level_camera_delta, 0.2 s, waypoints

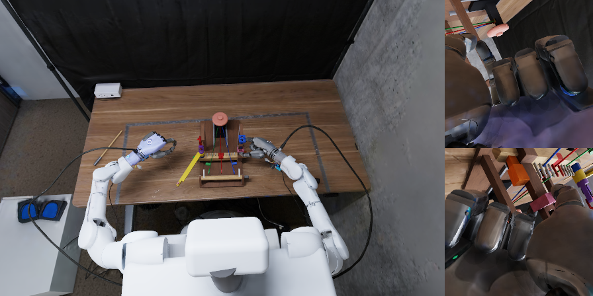R 94 1168 635, -77 64 -1, 3 1 -100, 25, tips -60 -149 236, -58 -182 236, -27 -148 136, -6 -149 133, 15 -156 127. L -220 1141 639, 56 74 38, 31 -61 73, 1, tips -47 167 223, -47 174 223, -23 156 128, -5 159 123, 14 165 116. Camera 1304, 0 87 48, 100 0 0

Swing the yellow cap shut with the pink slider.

R500500500500500500475m500500500 L524515476502508498499r500500500
